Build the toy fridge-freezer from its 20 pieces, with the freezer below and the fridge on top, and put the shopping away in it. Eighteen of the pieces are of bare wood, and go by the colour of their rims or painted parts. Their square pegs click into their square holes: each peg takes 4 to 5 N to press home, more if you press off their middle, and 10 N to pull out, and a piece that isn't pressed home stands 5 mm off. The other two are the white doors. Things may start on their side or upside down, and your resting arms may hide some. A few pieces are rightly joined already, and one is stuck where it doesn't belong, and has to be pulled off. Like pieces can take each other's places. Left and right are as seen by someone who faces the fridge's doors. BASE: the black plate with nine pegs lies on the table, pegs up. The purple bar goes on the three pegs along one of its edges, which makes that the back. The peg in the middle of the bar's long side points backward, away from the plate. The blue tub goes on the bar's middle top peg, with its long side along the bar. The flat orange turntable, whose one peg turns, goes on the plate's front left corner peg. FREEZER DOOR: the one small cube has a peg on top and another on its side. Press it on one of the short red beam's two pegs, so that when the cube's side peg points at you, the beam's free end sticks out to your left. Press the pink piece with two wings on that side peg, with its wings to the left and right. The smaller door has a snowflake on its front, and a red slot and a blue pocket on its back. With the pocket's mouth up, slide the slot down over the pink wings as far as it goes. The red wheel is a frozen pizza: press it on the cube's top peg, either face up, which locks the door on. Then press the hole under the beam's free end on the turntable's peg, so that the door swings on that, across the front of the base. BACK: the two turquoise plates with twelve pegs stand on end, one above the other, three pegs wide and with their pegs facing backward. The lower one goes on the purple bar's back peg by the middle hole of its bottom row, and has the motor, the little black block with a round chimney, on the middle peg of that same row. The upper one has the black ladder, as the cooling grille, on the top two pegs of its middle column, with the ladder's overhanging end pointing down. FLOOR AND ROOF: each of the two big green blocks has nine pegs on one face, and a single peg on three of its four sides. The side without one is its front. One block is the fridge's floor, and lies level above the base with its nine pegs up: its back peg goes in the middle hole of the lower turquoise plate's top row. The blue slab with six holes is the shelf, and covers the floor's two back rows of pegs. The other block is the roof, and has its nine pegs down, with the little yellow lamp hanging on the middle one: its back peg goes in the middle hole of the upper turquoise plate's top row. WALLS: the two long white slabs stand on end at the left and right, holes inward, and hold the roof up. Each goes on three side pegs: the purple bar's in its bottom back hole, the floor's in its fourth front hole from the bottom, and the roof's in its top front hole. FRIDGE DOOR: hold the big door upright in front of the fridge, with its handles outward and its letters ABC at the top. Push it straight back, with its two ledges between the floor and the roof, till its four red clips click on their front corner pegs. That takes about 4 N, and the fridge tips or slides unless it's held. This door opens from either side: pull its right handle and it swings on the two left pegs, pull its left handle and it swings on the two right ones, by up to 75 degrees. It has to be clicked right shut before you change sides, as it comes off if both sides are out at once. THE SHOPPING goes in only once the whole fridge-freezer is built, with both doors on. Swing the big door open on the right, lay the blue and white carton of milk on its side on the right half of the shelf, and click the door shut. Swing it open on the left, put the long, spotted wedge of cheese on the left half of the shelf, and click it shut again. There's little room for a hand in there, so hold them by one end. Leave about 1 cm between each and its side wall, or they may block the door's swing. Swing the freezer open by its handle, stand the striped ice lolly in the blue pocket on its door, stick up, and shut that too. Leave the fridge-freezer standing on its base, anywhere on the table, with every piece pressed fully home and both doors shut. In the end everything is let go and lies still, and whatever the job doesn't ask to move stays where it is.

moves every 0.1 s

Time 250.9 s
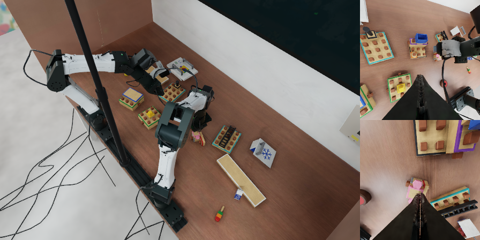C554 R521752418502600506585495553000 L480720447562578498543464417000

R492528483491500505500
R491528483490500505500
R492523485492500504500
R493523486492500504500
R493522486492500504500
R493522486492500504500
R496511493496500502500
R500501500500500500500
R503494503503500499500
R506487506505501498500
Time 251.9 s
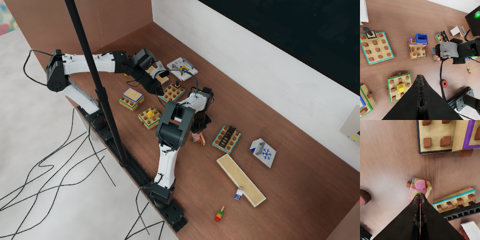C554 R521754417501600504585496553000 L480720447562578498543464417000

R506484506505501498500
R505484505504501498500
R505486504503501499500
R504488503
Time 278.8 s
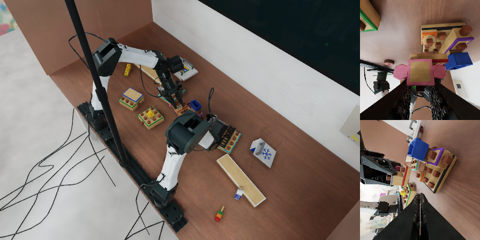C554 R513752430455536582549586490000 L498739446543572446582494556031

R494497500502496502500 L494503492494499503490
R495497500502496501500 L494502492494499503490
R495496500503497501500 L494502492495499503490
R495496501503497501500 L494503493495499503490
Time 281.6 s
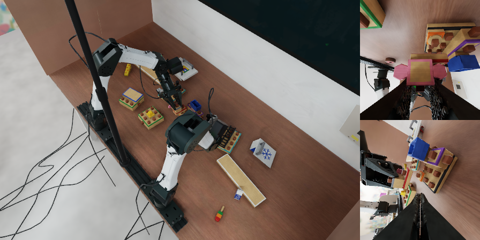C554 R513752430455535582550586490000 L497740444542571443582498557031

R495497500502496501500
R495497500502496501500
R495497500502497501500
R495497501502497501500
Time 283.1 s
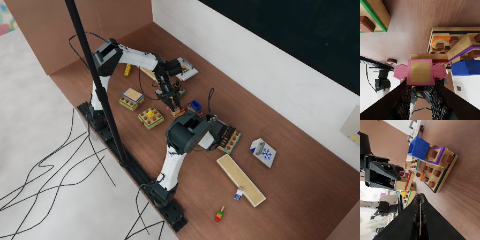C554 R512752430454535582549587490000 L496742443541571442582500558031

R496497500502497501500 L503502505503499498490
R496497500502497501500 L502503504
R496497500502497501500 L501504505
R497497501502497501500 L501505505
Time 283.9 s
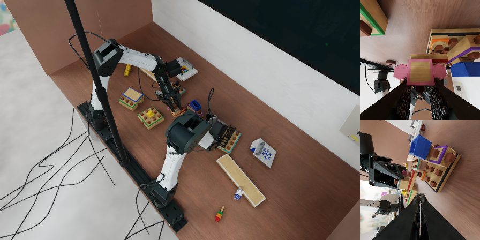C554 R512752430453534581548587491000 L496744443542571443582498558031

R499499501 L501504505
R499499501 L501504505
L502504505
L502504505
L502504505
L502504505
L502504505
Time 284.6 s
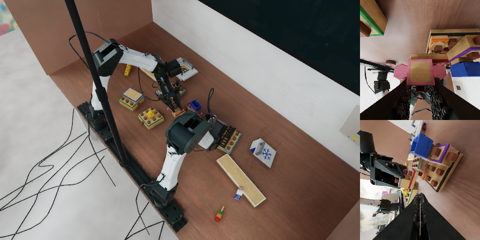C554 R511752430452533581548587493000 L496744444542571443581498558031

R501499502 L501504504
R501500502 L500504503
R501500502 L500503502
L500503501
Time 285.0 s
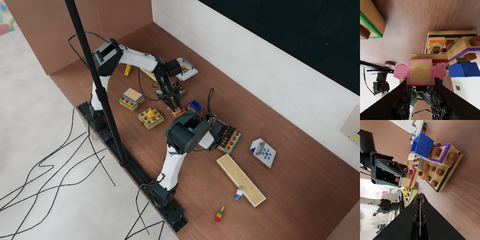C554 R511752430452533581548587493000 L496744444543571444581497558031

R501500502 L500502501
R501500502 L500502501
R501499502 L500502501
L500502500
L500502500
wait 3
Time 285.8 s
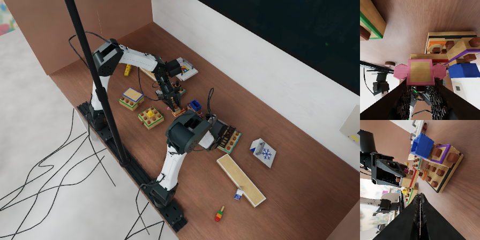C554 R511751430451533581548587493000 L496744444542572445581497558031

hold
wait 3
L500501501
L500502502
L500503502
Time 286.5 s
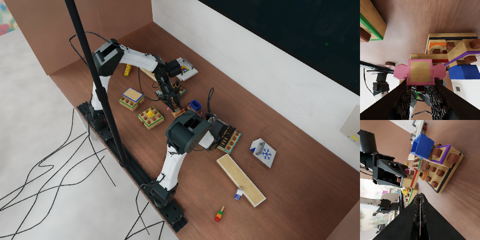C554 R511751430451533581548587493000 L496745445542572444581498558031

L500502502
L500502501
hold
hold
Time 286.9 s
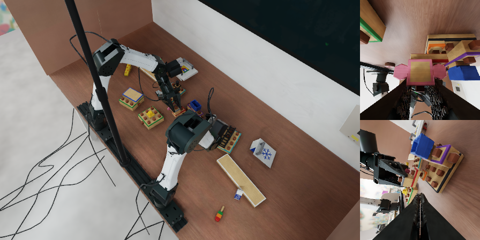C554 R511751430451533581548587493000 L496745445542572445581497558031

L499502500
L499502500
L499503501
L499503501
L500503501
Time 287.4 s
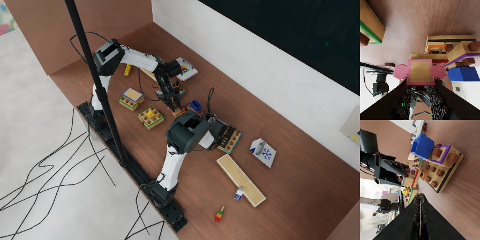C554 R511751430451533581548587493000 L496746445542572445581497558031

L500502500
L499502499
L499502498
L498502498
L498503499
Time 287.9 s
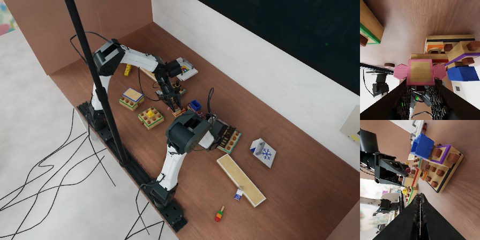C554 R511751430451533581548587493000 L497746446543572445581496558031

L499504500
L498504499
L498504499
L498504499
L498504499
L498504499
L498504499
L498504499
L498504499
L498504499
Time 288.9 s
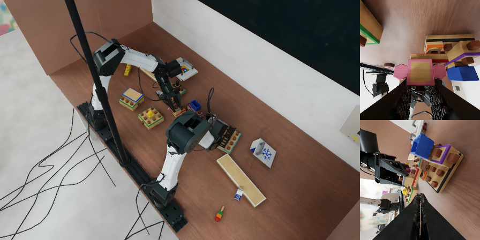C554 R511751430451533581548587493000 L497746446543571445581496558031

L498504499
L498504499
L498504499
L495506496499500503490
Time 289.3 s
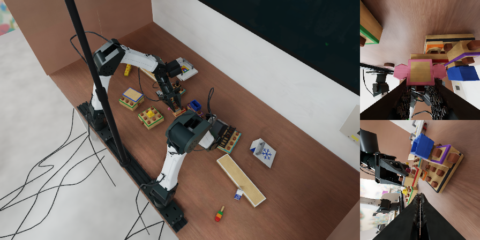C554 R511751430451533581548587493000 L497746445543571444581496558031

L492508494498500505490
L492508494499500505490
L493508495499499505490
L493508499500498505490
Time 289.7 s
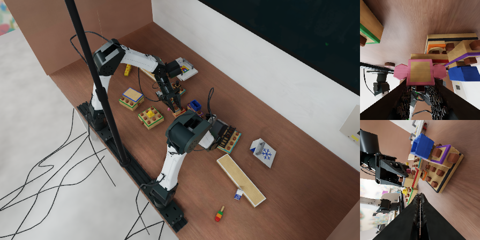C554 R511751430452533581548587493000 L496746445544570443581496558031

L492509502501498506490
L494507498500499505490
L496505493499500504490
L496505494499500504490
L495505495499500504490
L494507499500499505490
L492509502501498506490
L492509502501498506490
L492508501501498506490
L492508500501498506490
L494507497500499506490
L495505495499500505490
L496504493499500504490
L494505496499499505490
L493507499500498506490
L493507499500498506490
L493507499500499506490
L493506498500499506490
L493506498500499505490
L494506498500499505490
L493506497499499505490
L493506497499499505490
L493506497500499506490
L495506500501493506490
L496506503503487506490
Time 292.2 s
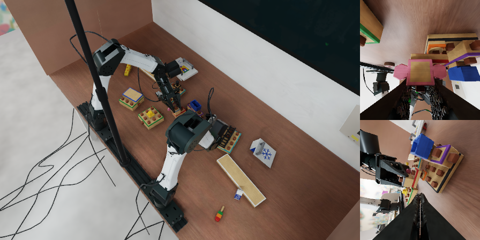C554 R511751430452533581548587493000 L496746445545569444580496560031

L495506503502487507490
L494506504502490508490
L497501505503493505490
L498499507504494504490
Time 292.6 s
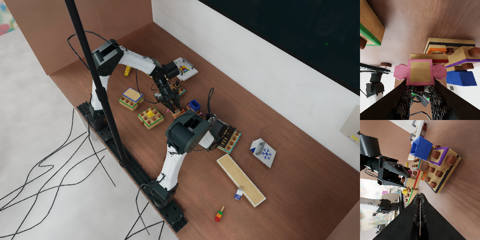C554 R511751430452533581548587493000 L496748445547570446576498565031

L496499503503496505490
L495499498502497506490
L496499499502497505490
L496499501503497505490
L497498505504496504490
L498498508505496503490
L498498508505496503490
L498498507505496503490
L498498506505496504490
L496499503504496505490
L495499501503497505490
L495500500503497505490
L495499503504496505490
L496499507504496505490
L496499507504496505490
L496499506504496504490
L496499505504496504490
L496499505504496505490
L496499505504496505490
L496499505504496504490
L496499505504496504490
L496499505504496505490
L496499505504496505490
L496499505504496504490
L496499505504496504490
L496499505504496505490
L496499505504496505490
L496499505504496504490
L496499505504496504490
L496499505504496505490
L496499505504496505490
L496499505504496504490
L496499505504496504490
L496499505504496505490
L496499505504496505490
L496499505504496504490
L496499505504496504490
L496499505504496505490
L496499505504496505490
L495506503503497505490
L494513501501498505490
L493514501501499505490
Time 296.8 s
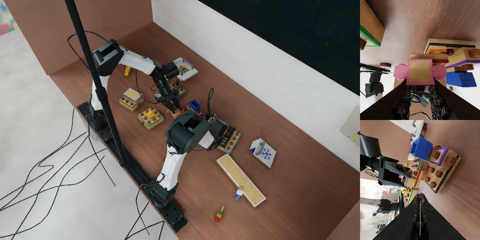C554 R511751430452533581548587493000 L496748445548570447576498565031

L491516501501498508490
L489518502501498509490
L490518502502498509490
L490517502502498508490
L490517502502498508490
L490517502502498508490
L495508501501499504490
L500499500500500500490
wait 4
L497495502501499502522
L496489504501499502522
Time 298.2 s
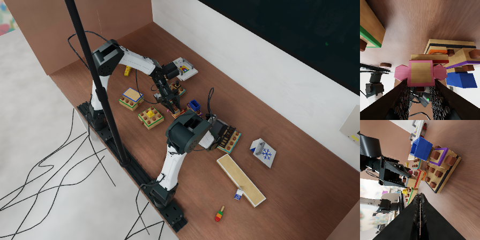C554 R511751430452533581548587493000 L495749445547570446576500565042

L497488505501499501518
L502487506
L504487506502500497500
L505487505502500497500
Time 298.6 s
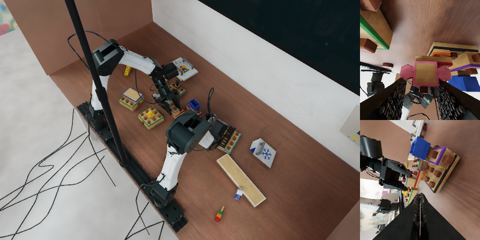C554 R511751430452533581548587493000 L494749445545571446576502565051

L505486505502500497500
L505486505502499497500
L505486505502499497500
L505486505502499497500
L505487505502499497500
L505486505502499497500
L505486505502499497500
L505486505502499497500
L505486505502499497500
L505486505502499497500
L506487505502499497500
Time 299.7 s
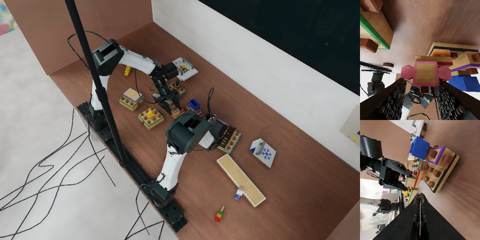C554 R511751430452533581548587493000 L494749445545571446576502565051

L505488504502499497500
L505489504502500497500
L504491503501500497500
L505491503501500497500
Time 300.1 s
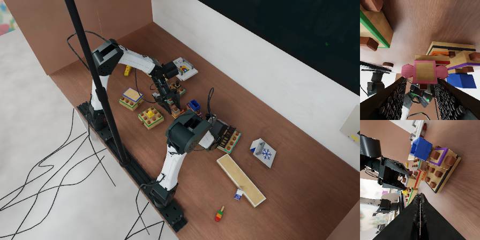C554 R511751430452533581548587493000 L494748446545571446576502565051

L505491503501500497500
L505491502501500497500
L505491502501500497500
L505491502501500497500
L505491502501500497500
L505491502501500497500
L504492501501500497500
L503493500
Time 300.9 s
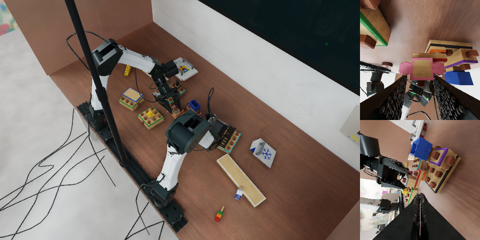C554 R511751430452533581548587493000 L494747446546571447575500566051

L502495500
L501497499
L501498499
L501498499
L499491501
L497484504
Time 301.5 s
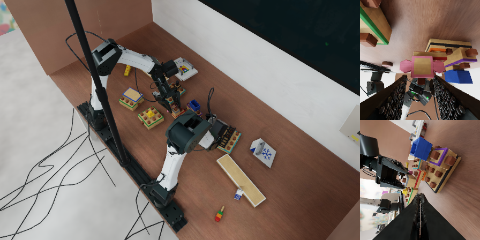C554 R511751430452533581548587493000 L494746447546571447575501566051

L497479507
L498477508501501497500
L490494511500502498500
L482511514499502500500
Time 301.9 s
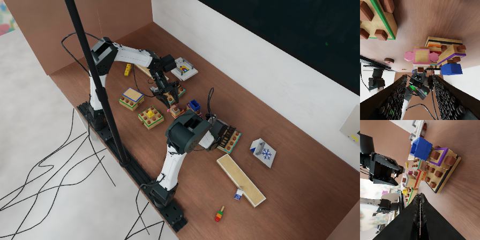C554 R511751430452533581548587493000 L491741451546572448574501567051

L480527514499502500460
L480538510498503500460
L482540502497504502470
L490530494497504501488
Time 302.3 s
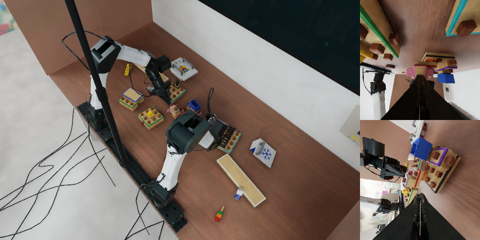C554 R511751430452533581548587493000 L486748456547572449574500568001

L498517487498504500500
L501511484497503500500
L501509482497502501500
L503508479496502502500
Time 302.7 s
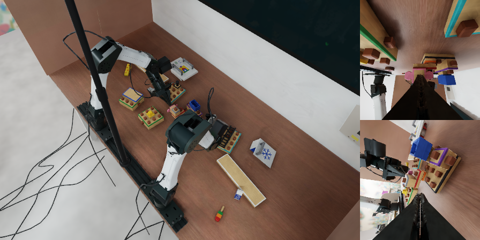C554 R511751430452533581548587493000 L488749455547572449575498566000

L504507479496502502500
L504506480496501502500
L504506480496501502500
L504507480496501502500
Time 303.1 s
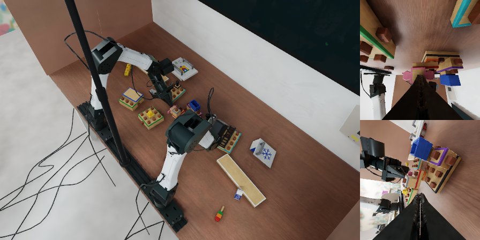C554 R511751430452533581548587493000 L490749452547572448575498566000

L503507480496501502500
L501507483497500502500
L501505484497500502500
L503503486497501501500
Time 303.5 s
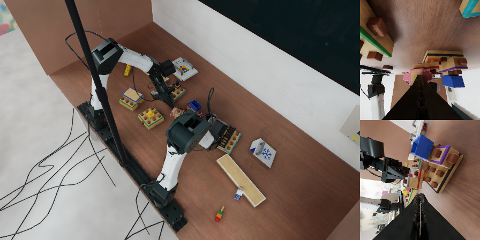C554 R511751430452533581548587493000 L491749450547571448575499566000

L505501487
L506500489
L505501490
L505501492
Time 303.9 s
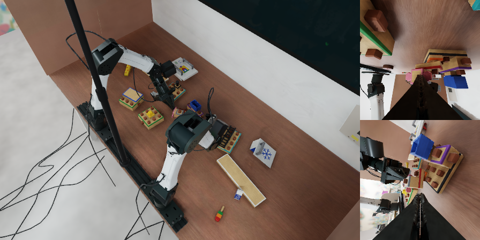C554 R511751430452533581548587493000 L492749449546571447575500566000

L505500493
L505501493
L505501493
L505500493
L505501493
L505501493
L505501493
L505501493
L504501493
L503501494
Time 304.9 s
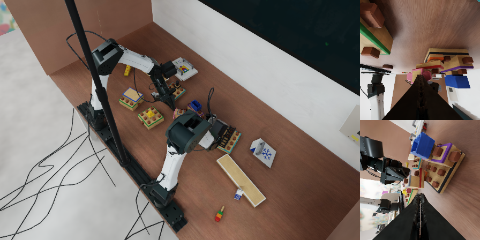C554 R511751430452533581548587493000 L493749448546571447575499566000

L502501496
L501501497
L501501497
L501501497
L501501497
L501501497
L501501497
L501501497
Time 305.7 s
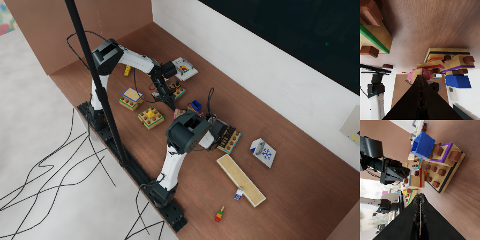C554 R511751430452533581548587493000 L493749448546571447576499565000

L500501498
L500501499
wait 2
L500502499
R513492496496507498514 L498492506501500499500
R526484493492513496512 L496482513501499498500
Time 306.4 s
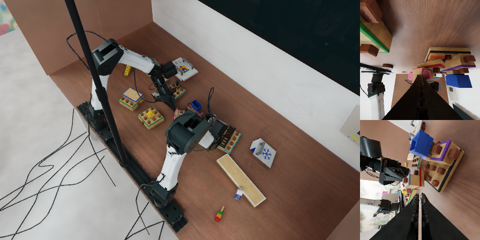C554 R511752430452534581548587491003 L493749447547571447576500565000

R535479491489518494519 L494473517
R542479491489521492511 L492466519503500497500
R540485492489520493517 L493457515504500496500
R536490492489518494512 L496451510504501495500
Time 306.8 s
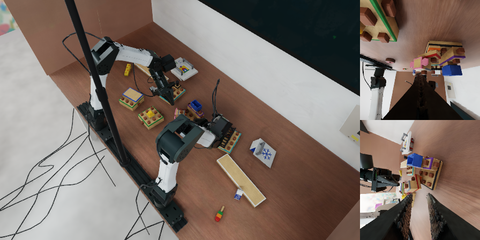C554 R519746426467546582548583472027 L491741450545571446575503566000

R534492492490517495506 L497449508504501495500
R536490491489518494512 L498465507504500495500
R539488489487520494512 L498480507504500496500
R543486488486522493517 L496492505502500498500
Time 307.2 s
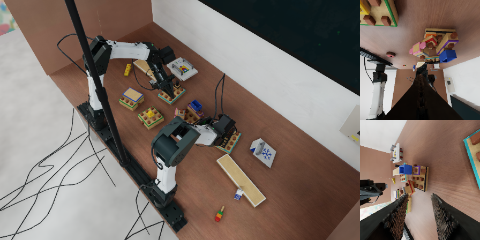C554 R527745423481558579544577454044 L491730451547570447576499566000

R546486486486524493512 L496495505
R546487484486524493517 L496495505
R545489483485524493512 L496495505
R545492483484524493517 L496495506
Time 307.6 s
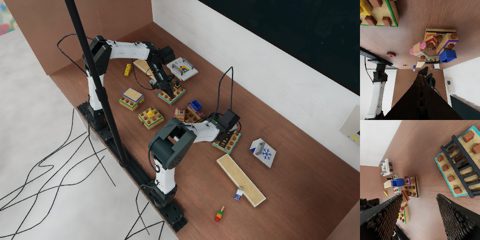C554 R539742419501572569534565432069 L491729451547570446575499566000

R545494482484525494511 L497495505
R546494480484525494510 L499496503
R545495479484525494505 L499496501
R545498478483525494500 L499496501
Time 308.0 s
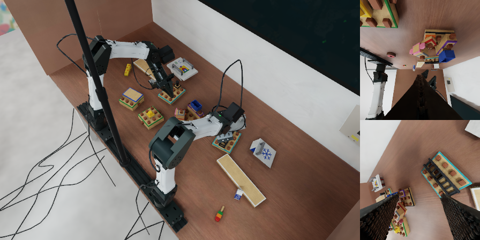C554 R550739415518581556521552417081 L491729452547570447575499566000

R544501477482526495500 L499496501
R544502477482526495500 L499496501
R544501477483526494500 L499496501
R543501476483525494500 L499497501
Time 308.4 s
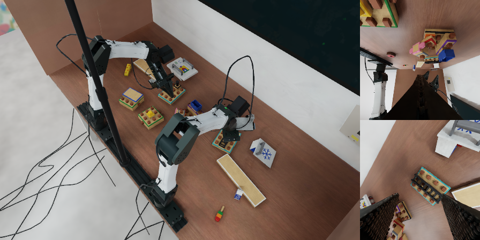C554 R560738410531588536503537407081 L491729452548570447576498565000

R542501475482525494500 L499498501
R542501475482525494500
R542501474482525494500
R542501474483526494500
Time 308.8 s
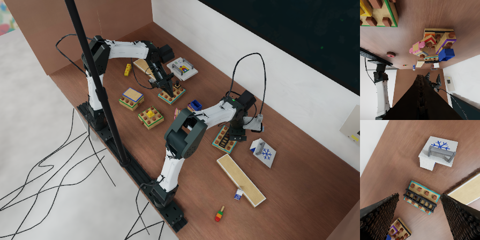C554 R570738405539591513484520403081 L491728452548570447576498565000

R542501473483526493500
R540503473484524493500
R536504475485522493500
R531504477486519494500
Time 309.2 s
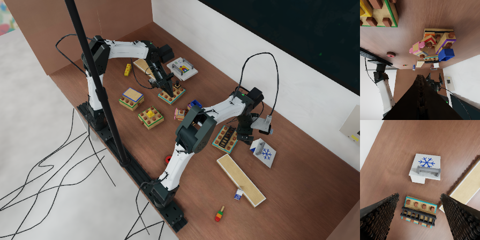C554 R580738401543590492465508406081 L491728452548570447576497565000

R522503482490514494500
R517506484493510495500 L499502500
R514508484494507497500 L498502500
R513510485494506498500 L498503499
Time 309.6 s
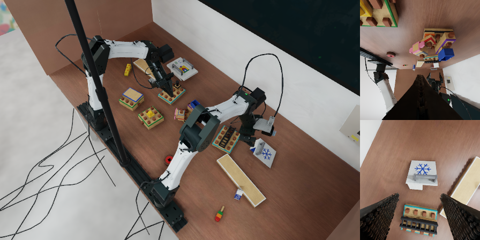C554 R584739398544588484459504409081 L491728452548570447576497565000

R512512486494505499500 L497504499500500502500
R512511487495505499500 L496506498
R512510488495505498500 L497507498
R512510488496505498500 L496507498
